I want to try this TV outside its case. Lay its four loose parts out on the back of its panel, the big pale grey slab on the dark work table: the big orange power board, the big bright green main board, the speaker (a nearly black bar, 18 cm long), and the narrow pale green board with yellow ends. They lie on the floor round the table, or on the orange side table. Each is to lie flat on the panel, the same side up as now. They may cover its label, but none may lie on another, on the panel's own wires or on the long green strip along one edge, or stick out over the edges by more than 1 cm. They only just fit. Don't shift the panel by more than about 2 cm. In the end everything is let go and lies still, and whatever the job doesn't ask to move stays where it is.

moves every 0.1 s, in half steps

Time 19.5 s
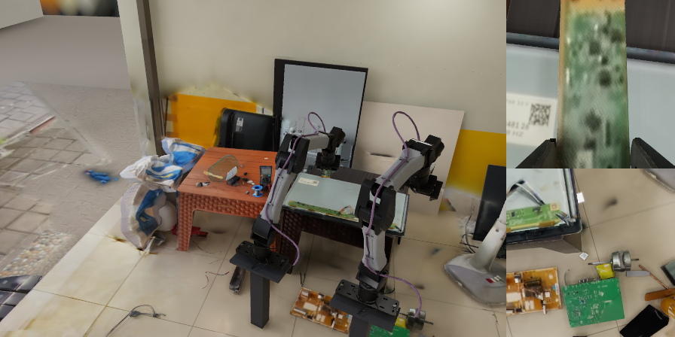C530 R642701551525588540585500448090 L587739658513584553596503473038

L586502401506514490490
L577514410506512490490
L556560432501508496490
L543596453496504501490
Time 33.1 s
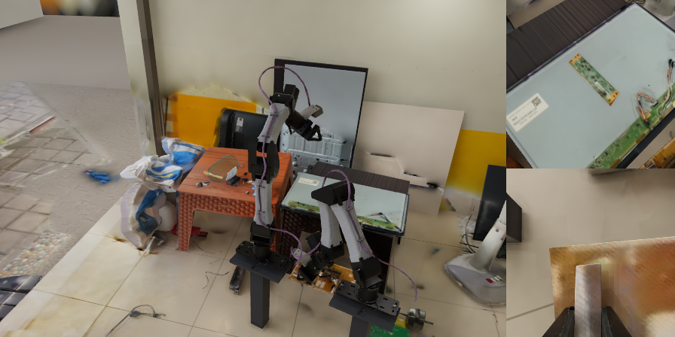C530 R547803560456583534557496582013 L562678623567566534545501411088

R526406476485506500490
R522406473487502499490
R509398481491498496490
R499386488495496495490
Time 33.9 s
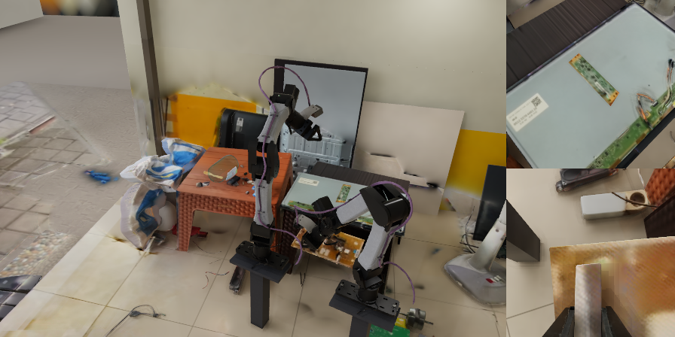C530 R548760559453580539555492583013 L562678623567566534545501411088

R558390507480488489490
R570404526477484486490
R579422551478480488490
R580432565481474493490
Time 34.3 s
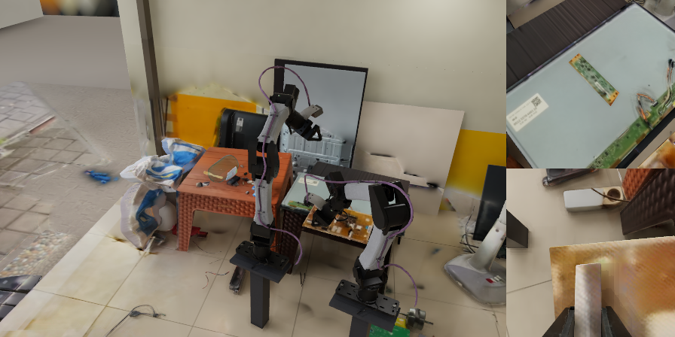C530 R560743570458584534553492584013 L562678623567566534545501411088

R585446580482472497490
R584452586486472502490
R582460593489472505490
R582466593491474507490
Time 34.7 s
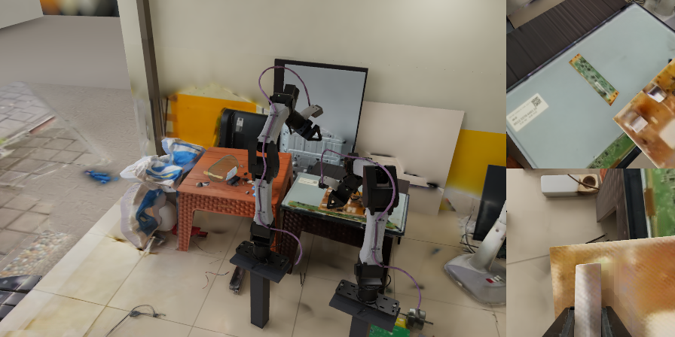C530 R577736589458587528546494588013 L562678623567566534545501411088

R582474591492478508490
R581480587492480508490
R578488580490486509490
R574494573490490509490
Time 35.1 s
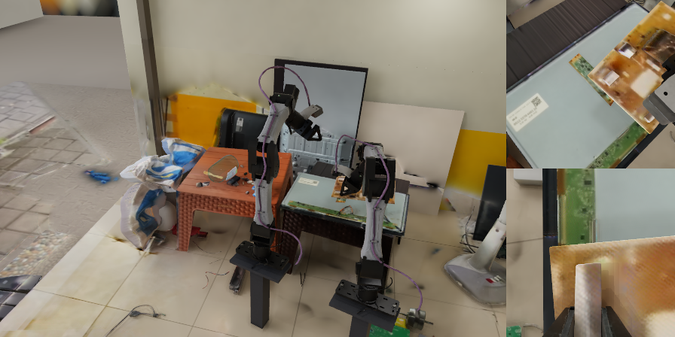C530 R592735608458587525541493591013 L562678623567566534545501411088

R569502562491496511490
R567508554491500511490
R565522548489508513490
R563532547489514513490
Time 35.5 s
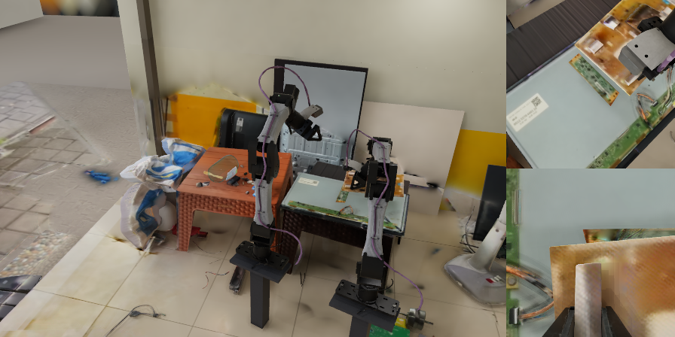C530 R606737622459587527542492590013 L562678623567566534545501411088

R554546537491516513490
R547556533495514512490
R528538511496512509490
R516516506500510508490
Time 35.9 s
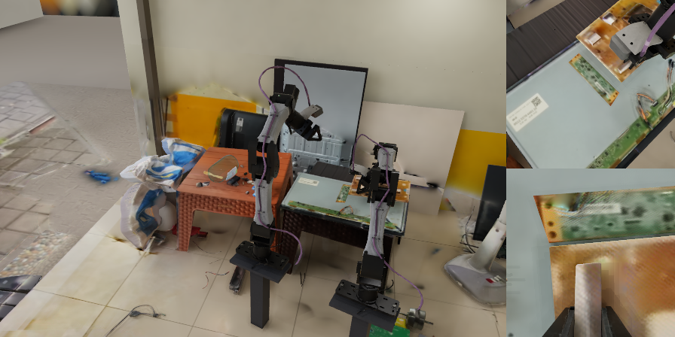C530 R613747626459587527547495588013 L562678623567566534545501411088

R507516502502506508490
R503514503504506507490
R504506505506504507490
R505492509508504506490
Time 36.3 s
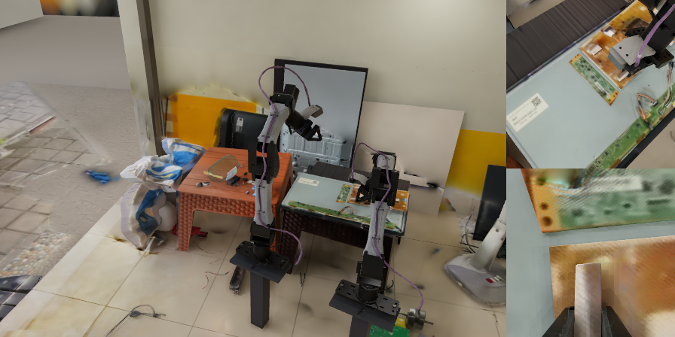C530 R613756626458587524547499588013 L562678623567566534545501411088

R506484513510504506490
R503498510504504507490
R503498503502504506490
R502496501500504506490
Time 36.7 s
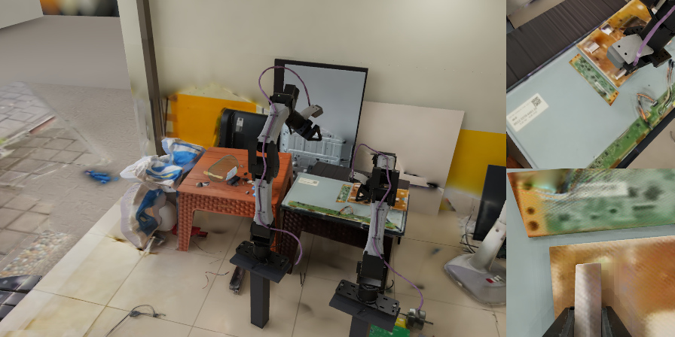C530 R613756627458587527547496588013 L562678623567566534545501411088

R501496498498504507490
R501496496498504507490
R503496495498504507490
R503496495498504507490
R501496496498504507490
R501496496497502505490
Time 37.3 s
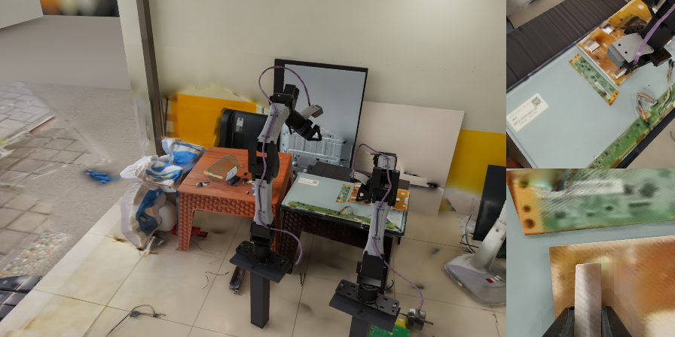C530 R614756627458586528548496587013 L562678623567566534545501411088

R497498497
R496498499
R496498501
R497498503
